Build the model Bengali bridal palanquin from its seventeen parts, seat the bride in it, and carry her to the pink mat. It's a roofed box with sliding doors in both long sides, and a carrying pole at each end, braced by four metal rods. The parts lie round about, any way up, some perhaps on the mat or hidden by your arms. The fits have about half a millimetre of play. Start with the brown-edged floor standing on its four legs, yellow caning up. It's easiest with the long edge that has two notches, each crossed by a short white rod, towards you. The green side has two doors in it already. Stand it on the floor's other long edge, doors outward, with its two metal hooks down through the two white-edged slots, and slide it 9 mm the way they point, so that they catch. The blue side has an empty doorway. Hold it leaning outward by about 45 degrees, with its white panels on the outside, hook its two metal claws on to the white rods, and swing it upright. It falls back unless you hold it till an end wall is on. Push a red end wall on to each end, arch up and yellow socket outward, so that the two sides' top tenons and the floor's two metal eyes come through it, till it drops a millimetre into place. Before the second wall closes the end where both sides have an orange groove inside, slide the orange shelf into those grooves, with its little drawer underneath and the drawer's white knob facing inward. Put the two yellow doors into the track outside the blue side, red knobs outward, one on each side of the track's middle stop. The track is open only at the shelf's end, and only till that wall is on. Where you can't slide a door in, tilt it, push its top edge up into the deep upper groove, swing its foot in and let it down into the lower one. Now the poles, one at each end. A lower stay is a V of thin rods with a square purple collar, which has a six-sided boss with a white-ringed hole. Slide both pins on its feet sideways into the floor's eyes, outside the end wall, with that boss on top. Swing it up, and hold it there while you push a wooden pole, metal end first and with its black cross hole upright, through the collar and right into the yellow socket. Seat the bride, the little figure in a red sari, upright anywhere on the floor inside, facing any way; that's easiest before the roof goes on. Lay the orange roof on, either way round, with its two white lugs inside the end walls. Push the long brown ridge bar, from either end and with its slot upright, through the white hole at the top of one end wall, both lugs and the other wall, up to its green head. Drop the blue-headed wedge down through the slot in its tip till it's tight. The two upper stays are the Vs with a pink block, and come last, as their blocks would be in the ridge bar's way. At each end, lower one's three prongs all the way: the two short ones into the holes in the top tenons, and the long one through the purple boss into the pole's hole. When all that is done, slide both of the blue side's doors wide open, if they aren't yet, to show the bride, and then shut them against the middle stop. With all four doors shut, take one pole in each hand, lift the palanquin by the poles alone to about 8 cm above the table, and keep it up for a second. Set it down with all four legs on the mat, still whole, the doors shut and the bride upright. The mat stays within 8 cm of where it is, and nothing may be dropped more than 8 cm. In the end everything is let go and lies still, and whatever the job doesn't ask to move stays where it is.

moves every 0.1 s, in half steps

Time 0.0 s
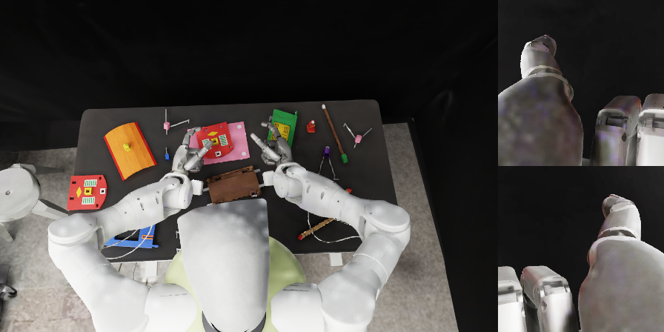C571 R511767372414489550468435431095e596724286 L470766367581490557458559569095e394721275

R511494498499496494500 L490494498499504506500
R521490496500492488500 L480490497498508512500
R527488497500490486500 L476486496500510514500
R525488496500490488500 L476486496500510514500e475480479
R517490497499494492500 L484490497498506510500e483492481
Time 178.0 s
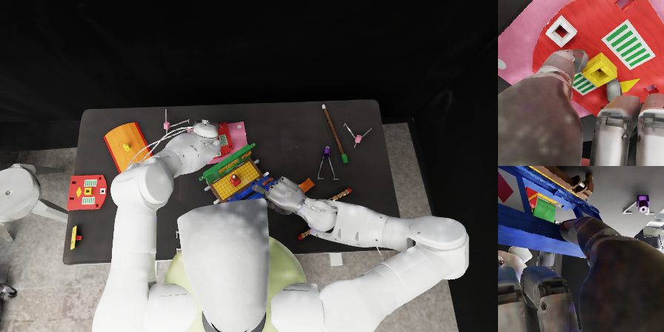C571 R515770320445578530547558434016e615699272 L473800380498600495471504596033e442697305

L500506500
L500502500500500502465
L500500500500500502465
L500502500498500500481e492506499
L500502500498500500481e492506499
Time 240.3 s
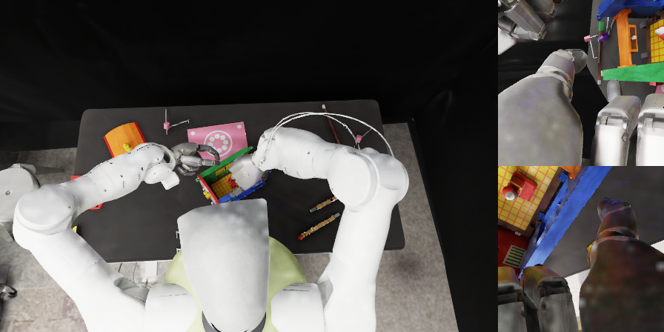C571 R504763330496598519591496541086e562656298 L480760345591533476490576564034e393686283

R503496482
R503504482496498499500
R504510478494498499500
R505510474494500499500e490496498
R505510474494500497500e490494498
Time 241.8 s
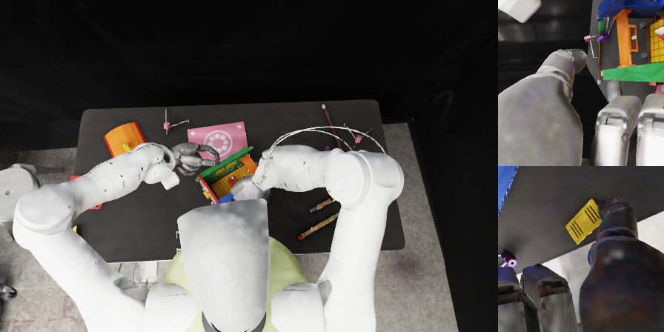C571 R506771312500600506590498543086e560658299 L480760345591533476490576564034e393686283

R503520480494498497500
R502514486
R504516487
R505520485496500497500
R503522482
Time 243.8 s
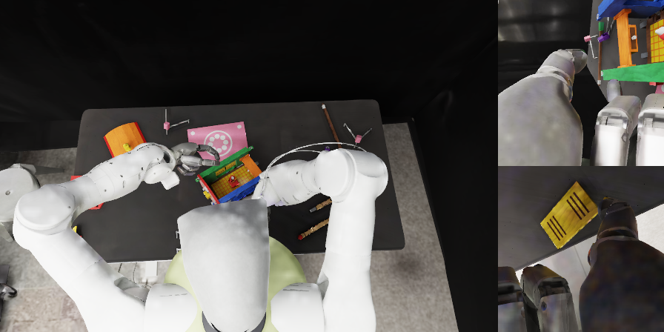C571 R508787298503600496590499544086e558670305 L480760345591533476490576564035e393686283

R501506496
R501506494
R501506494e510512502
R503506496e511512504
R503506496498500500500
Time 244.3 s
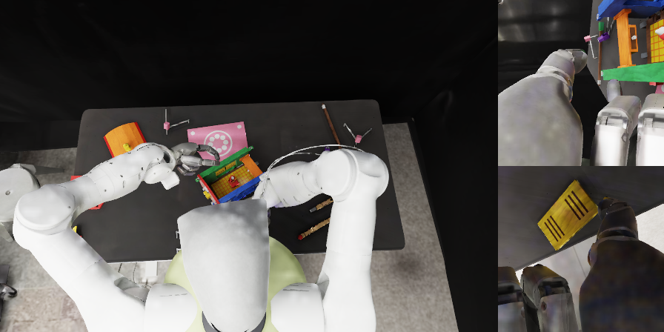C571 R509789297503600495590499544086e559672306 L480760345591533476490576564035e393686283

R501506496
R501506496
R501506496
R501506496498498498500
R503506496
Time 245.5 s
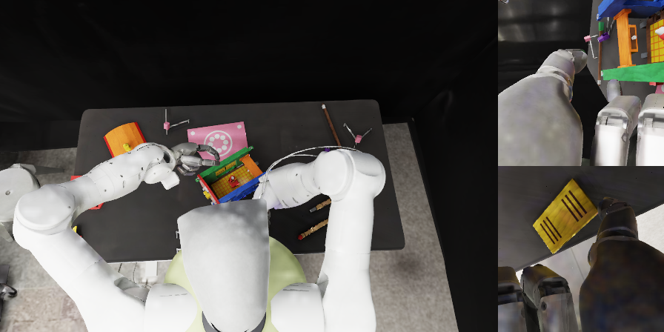C571 R509791296504600494590499545086e558674306 L480760345591533476490576564035e393686283

R500506500498502500500
R500508500
R502508500
R500506500
R500506498498500502500
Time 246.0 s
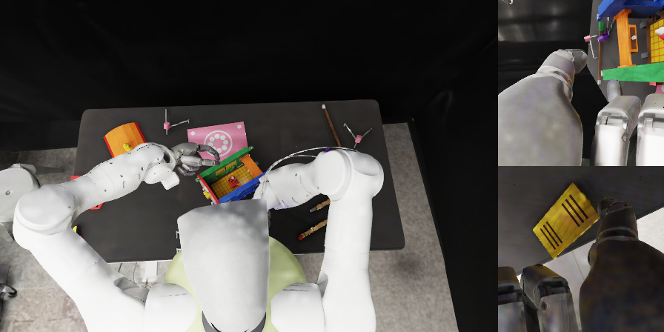C571 R509793296504600493590499544086e558676307 L480760345591533476490576564035e393686283

R500506498e510512502
R502506500
R500506500
R500506500
R500506500
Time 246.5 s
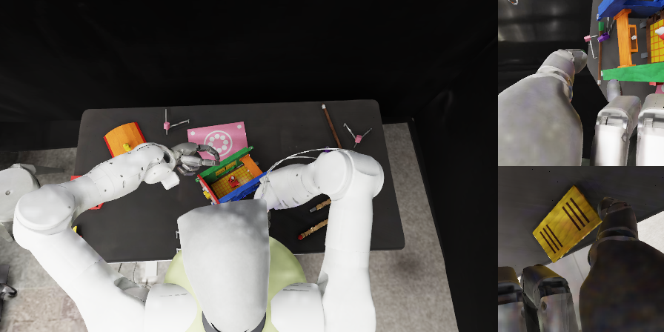C571 R509795295504600492590500544086e559678307 L480760345591533476490576564035e393686283

R500506500
R500506500498500500500
R502508500
R502508498
R500506498
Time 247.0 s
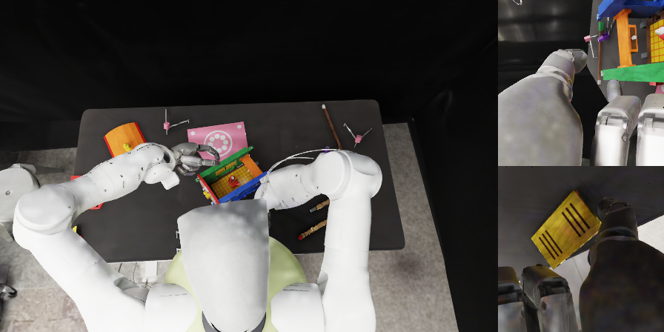C571 R509797295504600491590500544086e559680308 L480760345591533476490576564035e393686283

R500506500498500502500
hold
R500504498
R500506498
R500506500
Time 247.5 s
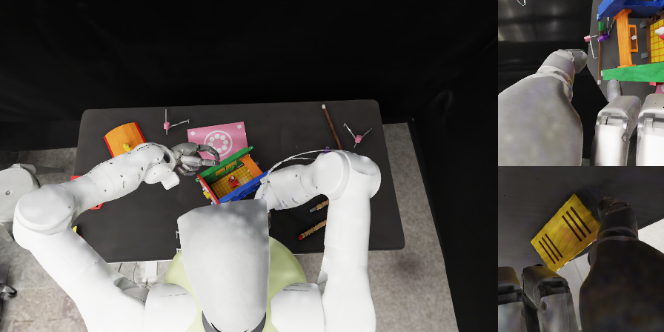C571 R510798295504599491590501544086e559681308 L480760345591533476490576564035e393686283

R500506500
R500506500
R500506500
R500506500
R500506498
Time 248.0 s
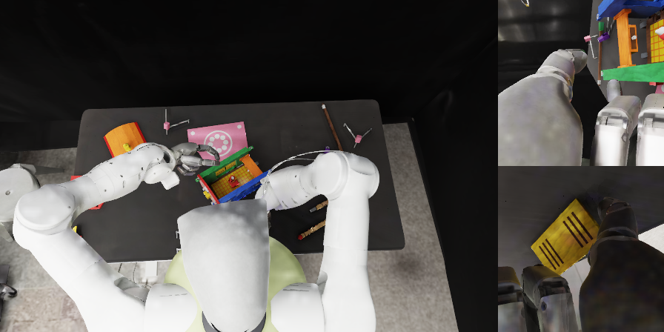C571 R510800295504599491590501544086e559683308 L480760345591533476490576564035e393686283

R500506498
R500506500
R500502500500500500460
R500500500500500500460
R500500500500500500460
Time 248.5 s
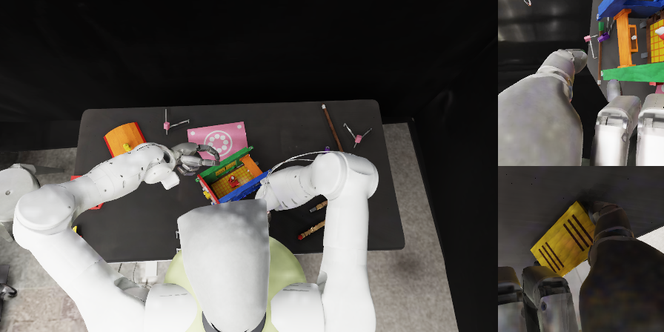C571 R510801295504599491590501544071e558683308 L480760345591533476490576564035e393686283

R500500500500500500460
R500500500500500500460
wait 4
R500488500 L499496494499500494500
R500476500 L498490489496500487500
R500472502 L496488487497500483500
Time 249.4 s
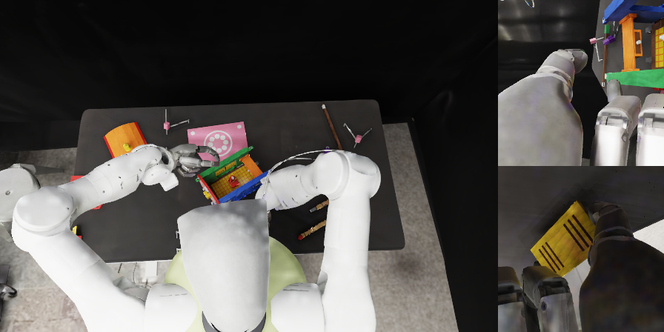C571 R510798295504599491590501544071e559681308 L480758343593527475495577563035e392687282

R500472502 L496488487497500483500
R500480500 L497492491496500489500
R498480502497506504490 L499490492498498489500
R495474505495512507490 L498488489499498486500
R495472507497512508490 L496490489497500485500
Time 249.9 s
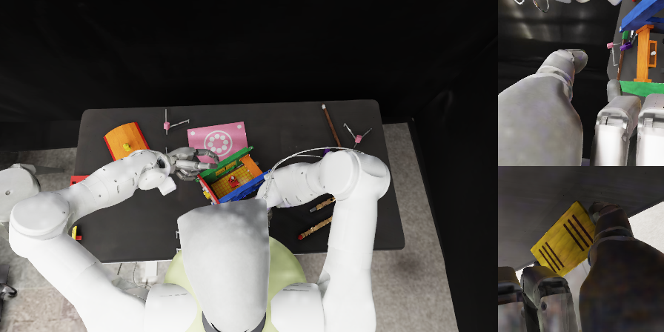C571 R509791296500599488592504539071e562676306 L479756340596514475504579561035e390689280

R495472505497512508490 L498490489496500487500
R495474505495512507490 L498490489496500487500
R495474507495512507490e509484494 L498488489497500485494
R493474507497512508490e512482492 L498488489497498485494
R493474507497514508490 L498488489497498485500
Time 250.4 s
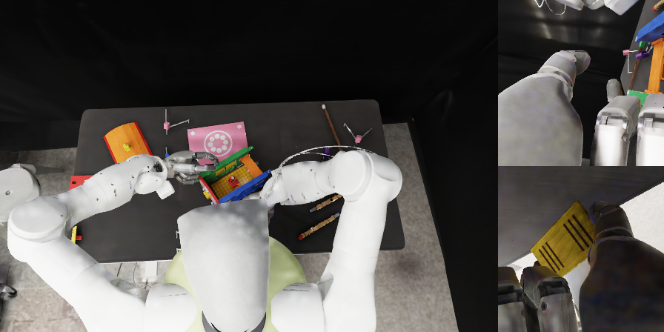C571 R508784297492599485595512527071e567672305 L479752338597501476514580559031e388691278

R495472507494514509490 L496488487497500483500
R495478505495512507490 L498490489496500487500
R495478505497512508490 L497492491496500489500
R495474505497512508490 L498488489497500485500
R493472507495514507490 L498488489497500483500
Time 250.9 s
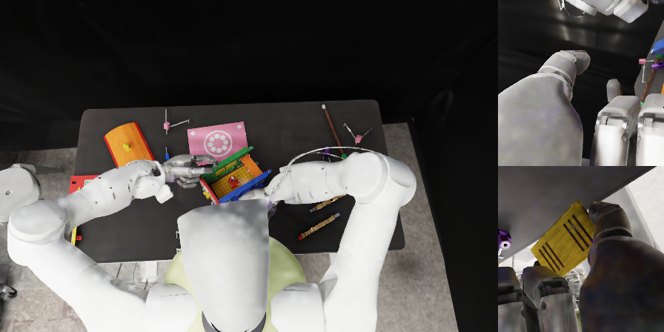C571 R507778299483597482597519515071e573670302 L478749335596487476525579556031e387693276

R493474507494514509490 L498488487497500485500
R495480505497510508490 L497492491496498489500
R495478505497510508490 L497490491496498487500
R493474507494514509490 L498488487497500485500
R493472507494514509490 L496488487497500483500
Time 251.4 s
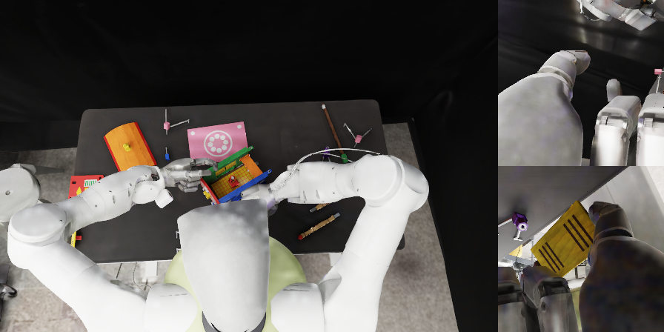C571 R505772300474595480596527502071e579669300 L477746332594474477535577554031e386695275

R493472507494512509490e535504486 L496488487497500483500
R495480505497510508490e532508489 L497492491496500489500
R497482508495512507490 L497490491496500487495
R492476509494512509490 L498488487497498483495
R492474509494512511490 L498488487497498483500
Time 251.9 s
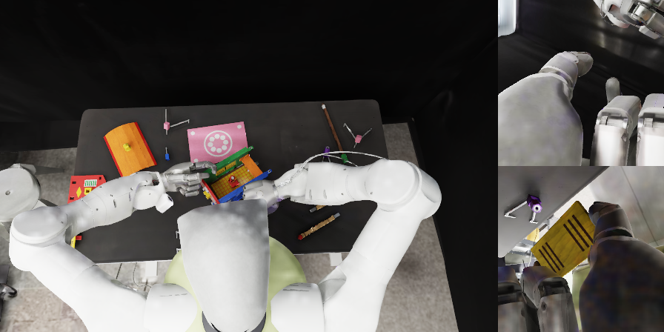C571 R503766302465592479594534492071e585670297 L477744329590462478544574552025e385698274

R492474509494514511490 L498488487497500485500e493522484
R495482505497508508490 L497492491498500489500e493522484
R493482507496508509490e526516490 L496494489496500489500
R490478508494512513490e533522488 L498488487495500485500
R492476509492512513490 L498486487495500483500
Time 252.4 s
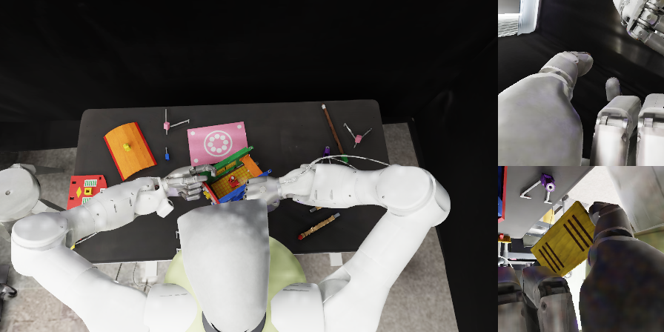C571 R501760304453586479588543479071e592673294 L476740326583448480554568549025e384702272

R492476509494512513490 L496486487497500483500
R487468514491516519490 L495482481494498475500e493532481
R482458519487522526490 L496476475491498468500e494542477
R485464518490518523490e536538482 L495488483495500481500
R487474514491512519490e531540485 L499498496
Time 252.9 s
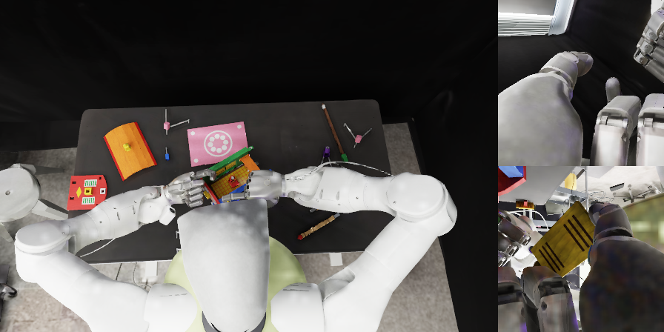C571 R497752308436574480575555462071e598679291 L475736322572433483566559547025e384708268

R490480512491512517490
R492484511494510513490 Le495516483
R490482510496508513490 Le493518481
R488478512493510517490e518538489
R487478514493512519490e522546488
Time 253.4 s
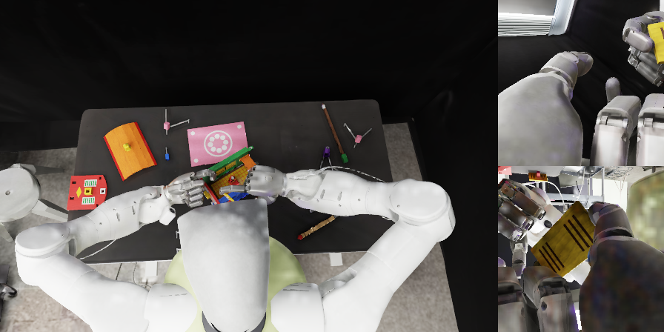C571 R494747311424562482562562452071e602686289 L475736322572433483566559547025e383710267

R494488511494508513490
R492486511493508515490
R488482512493510519490 Le495516481
R487480514493510519490e510544492 Le495518481
R492486509496506513490e512544488
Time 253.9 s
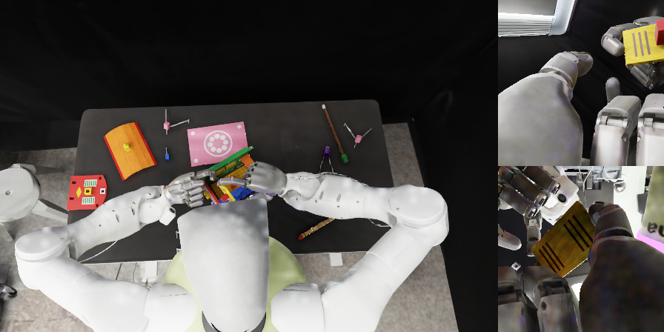C571 R491742314414549485548567443071e603694288 L475736322572433483566559547025e383712265

R494490511496506513490
R487484514495508519490
R485482514492510521490
R490488508496506513490e506542487
R490488508496506511490e507548483 Le496512487
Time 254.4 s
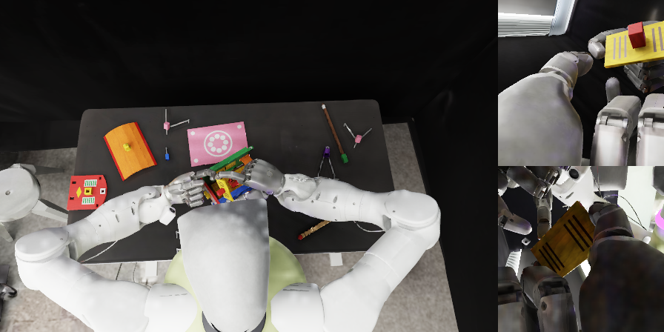C571 R488739317407535489534570437071e603703287 L475736322572433483566559547025e383712265

R492488513493508515490 Le497512485
R490486512493508517490
R490486510495506515490
R490488508496506513490e498542487
R492488509496506513490e501548482
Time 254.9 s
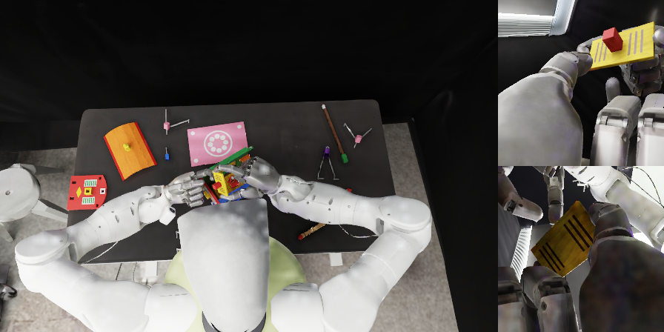C571 R486735320402521494519570432071e602712286 L475736322572433483566559547025e383714263

R494492509494506511490
R493492507496504509490
R495492507496504509490
R495492505496504509490e497536483 Le498510489
R495492505499504508490e500540480 Le498510487
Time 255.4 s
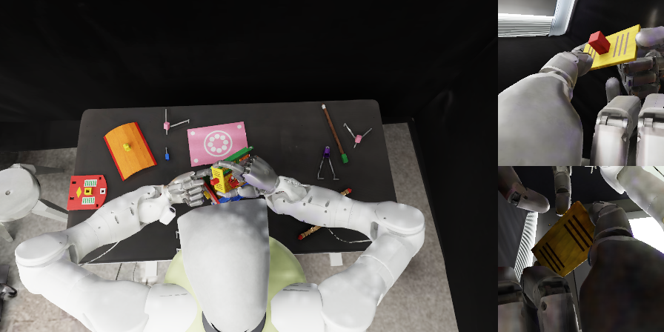C571 R484733322401512498510569429071e601719284 L475736322572433483566559547025e382715262

R497496506497504506490
R495496503497502506490
R497494504499502506490
R497494504499502506490e497534481
R497494504497502506490e496540475
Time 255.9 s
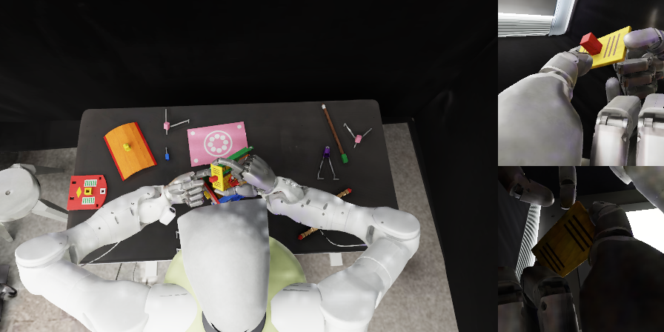C571 R483732323400507500505568427071e600725281 L475736322572433483566559547025e382715262

R497498504497504506490
R495496503
R495494505499502504490
R497494506497502506490e491532480
R497494504497502506490e492540474
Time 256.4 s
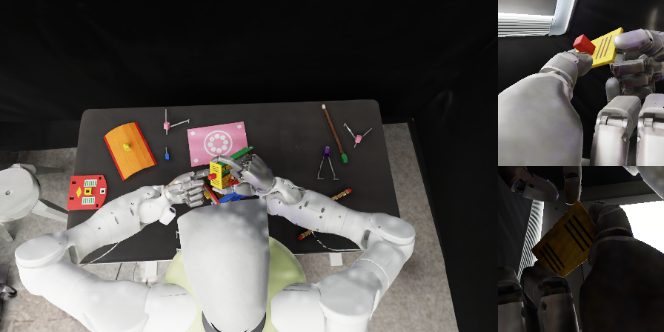C571 R482730324400502502500567426071e599730278 L475736322572433483566559547025e382715262

R497498504497502506490 Le499508492
R497496504499502506490 Le500508490
R498496502
Re496516487
Re496516487
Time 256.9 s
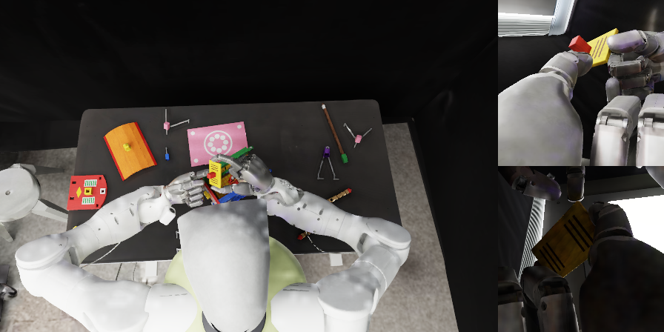C571 R482730324400500503497566425071e597734276 L475736322572433483566559547025e382716261

hold
hold
hold
hold
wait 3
L511490498
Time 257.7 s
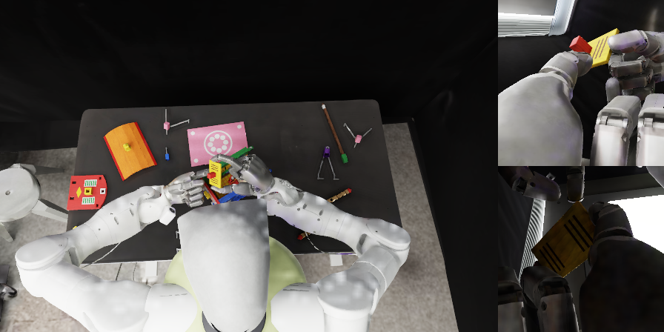C571 R482730324400499503497566425071e597735275 L476736321572433483566559547025e382716261

L519482493500498498500
L521478494
L523480494
L521480494502498498500
L519480495
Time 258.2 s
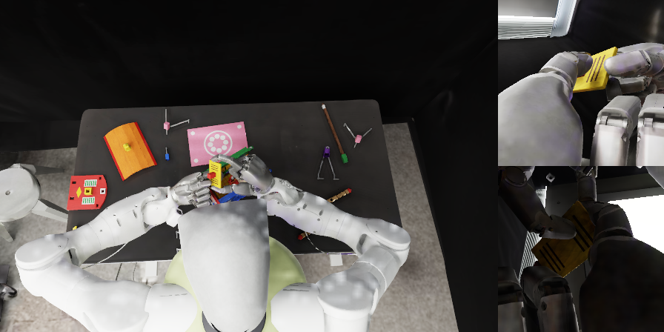C571 R482730324400500503497566425071e597735275 L481731320571432483566558548025e382716261

L511488498500500500475
L504496501500500500475
hold
hold
hold
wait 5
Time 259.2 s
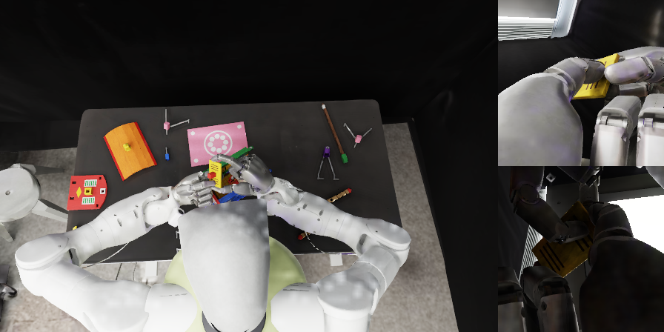C571 R482730324400500503497566425071e597735275 L482730320571432483566557548002e382716261

R500500500500502500522
R500500500500502500522
R500500500500500500519
hold
hold
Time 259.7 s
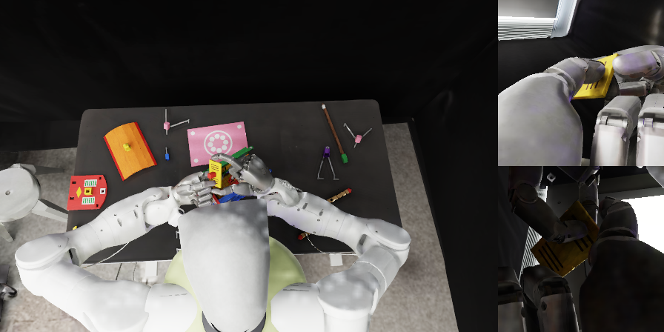C571 R482730324400500504497566425088e597735275 L482730320571432483566557548002e383716261

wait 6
R512500500
R525500498
R529500499
R529500499e513508472
R525500498e511512472
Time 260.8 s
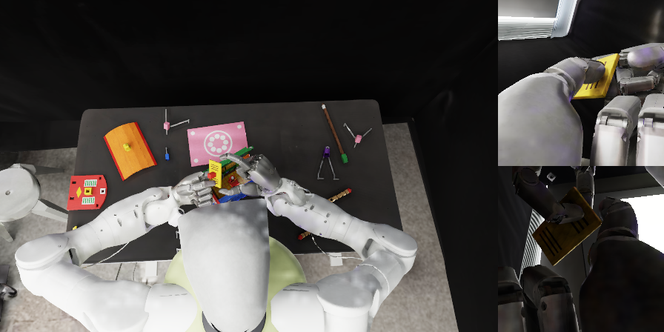C571 R488730324400500504497566425088e601734271 L482730320571432483566557548002e383716261

R524500500501500496500
R528498503503500492500
R530498503503500492500
R524500502501500492500
R510500502501500492496 L488496500
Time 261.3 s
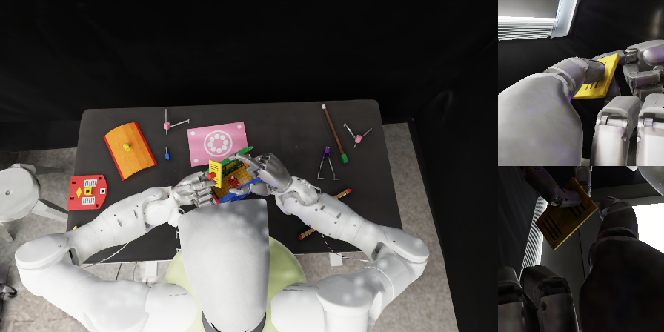C571 R494729325400506504501567426088e605731268 L482730320571432483566557548002e382716261

R502498502503500492500e503502492 L476494500500502500500
R500498502504500491500e503502492 L471494501
R500498502502500490500 L473494503
R501498504503500492500 L473492503502502502500
R501498504503500492500 L473492503
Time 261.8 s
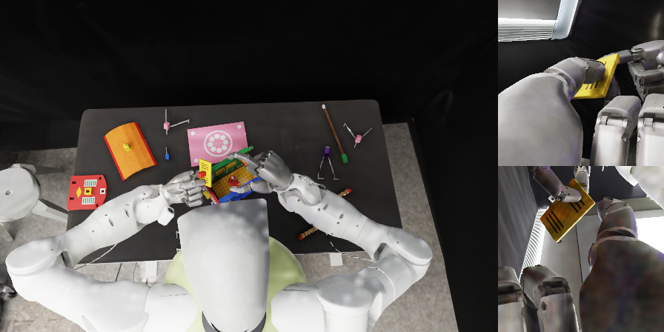C571 R494729325401513504507569428086e607730268 L475728320571432482567558547002e380713258

R499498504504500491500 L471494503
R500498502504500491500 L473494501
R500498502502500490495 L475494506504502503500
R499500504502500490495 L476494510505502505500
R501498504504500491500 L476494510503500505500
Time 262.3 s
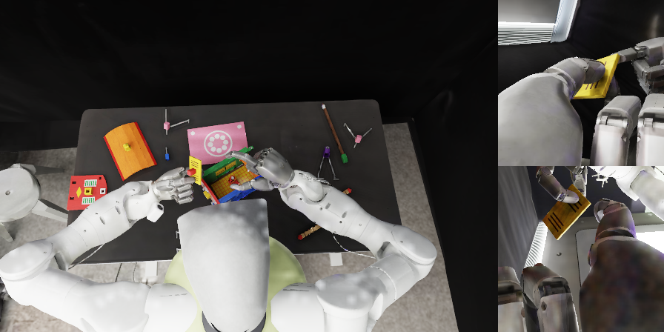C571 R494728326403522504513570430081e608727268 L468726321573434479566558548002e378710256

R501498504504500491500 L474494510503500505500
R499498504504500491500 L474494510503502505500
R499498504504500489500 L474494512503502505500
R499498504504500491500 L476494510503500505500
R499498504504500489500 L491498517505500509500
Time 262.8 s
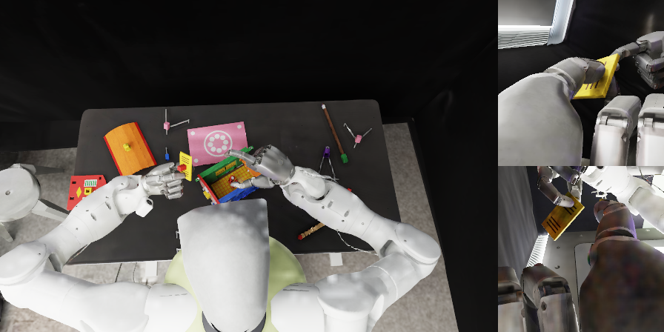C571 R494728328405531505520571432081e609724269 L462725324576439477563560549002e378708255

R499498504504500487500 L504504523506500513500
R501496504505502485500 L510504526508500514500
R501496506505502485500 L512504526508500514500
R501498506504500487500 L510504524508500514500
R499498504504500487491 L510504524508498514500
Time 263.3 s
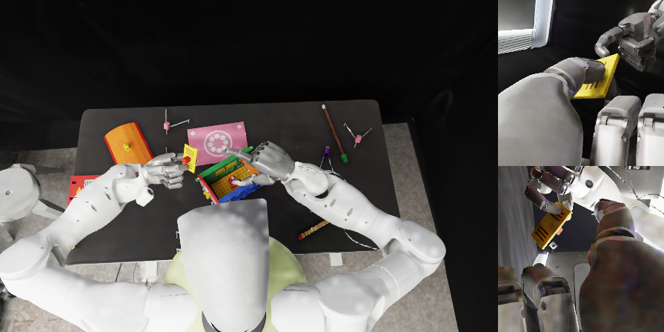C571 R494727329410543507529571435078e610721271 L464726331583450473556564553002e379708259

R499498504504500487491 L510504526508498514500
R499496506504500487500 L510504526506498513500
R499496506504500487500 L510502526506498513500
R499498504504500487500 L508502524508498514500
R501498504504500487500 L512502524508498512500
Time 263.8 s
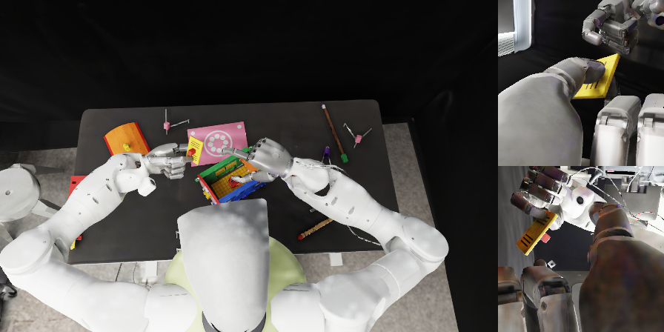C571 R494726330416553509537569438071e610718272 L466727337588461472547566558002e380708262

R501496506504500487500 L514504525506498511500
R499496506504500487500 L514504523506498513500
R499498504504500487500 L514504523506498513500
R499498504504500489500 L514502525506498511500
R499498504503500492500 L511502518505498509500
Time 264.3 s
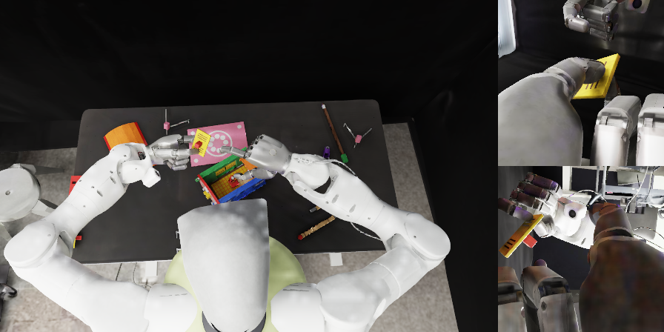C571 R494725332423563512545566440071e610716274 L470729343592474472538568563002e383708267

R500498502503500492491 L516504511503498507500
R500498502504500491491 L523506508
R499498504504500491500 L527506507502498502500
R499498504502500490500 L527506507501498504500
R500498502501500492500 L528506505501498504500
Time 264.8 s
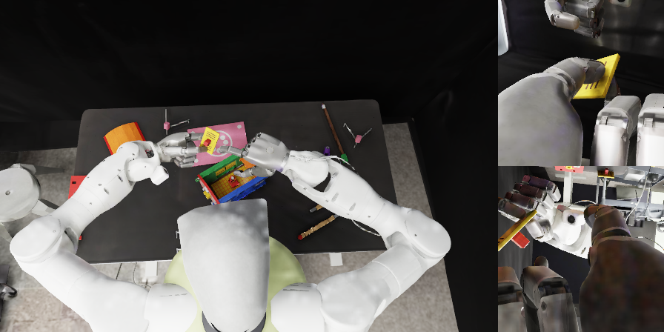C571 R494725332429569513551564442062e609714276 L477730345594478473535568565002e385709270

R498498502503500492500 L527508507501498504500
R497498504504500491500 L525508507501498504500
R499498504503500492500 L523506506
R500498502503500492500 L524506504
R500500502502500490500 L526508503502498502500
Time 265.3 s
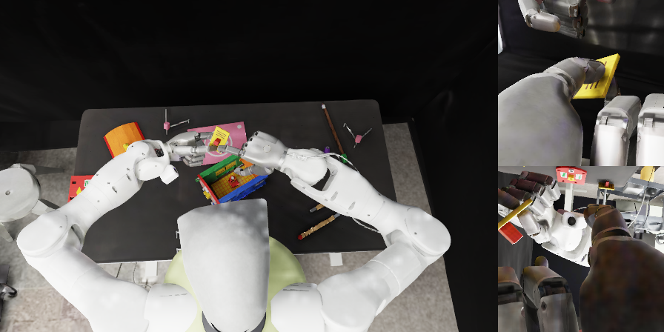C571 R494724333434574515556561444062e609713278 L483732347595480474532568566002e387710273

R499498504502500490500 L528508501
R499498504504500491500 L528506501
R500498502503500492500 L528506501500498502500
R500498502503500492500 L526506503
R499498504503500492500 L524508502
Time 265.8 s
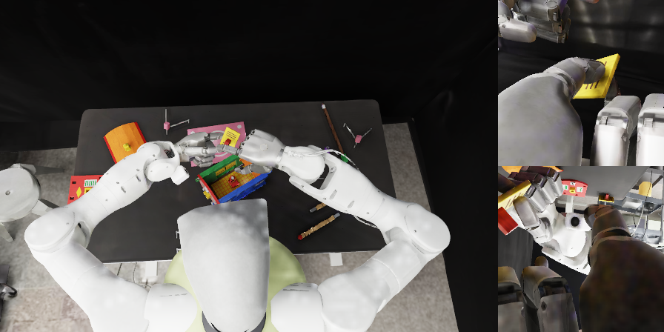C571 R493724334440578518560558445062e608711280 L491734347595481475530568566002e389711276

R500498502501500492500 L522508502
R500500502501500494500 L516504501
R499498506507500483491 L506502501
R498494512510502469491
R496490513510502465492e479462537
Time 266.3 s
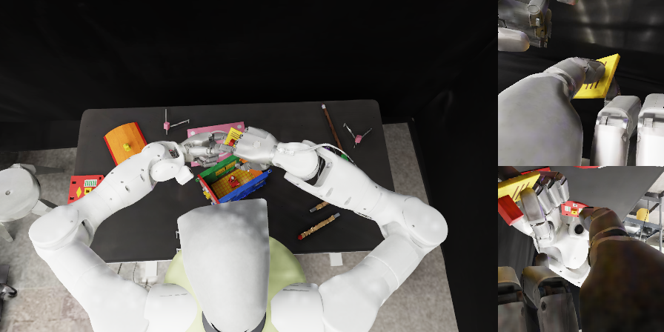C571 R493723336455587522569549448052e605708284 L493734347595482476530568566002e391712277

R498492512512500468500e478462535
R499494506507500481500
R497496506505500483500
R498496510508500477500
R497494508508498479500
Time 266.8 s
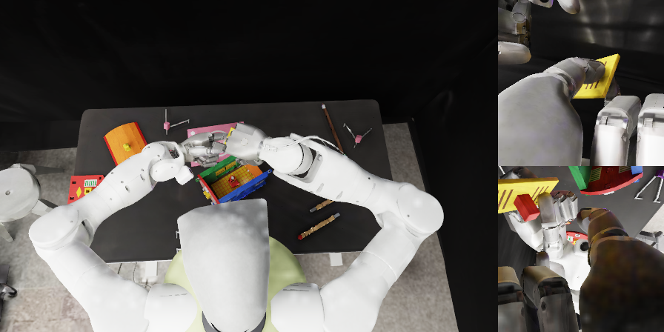C571 R493721338473592529578538450048e600701290 L493734347595482476530568566002e391712277

R499496506505500481491
R499496506505500481491
R497496506505500481500
R497498504505500485500
R499498504504500487496
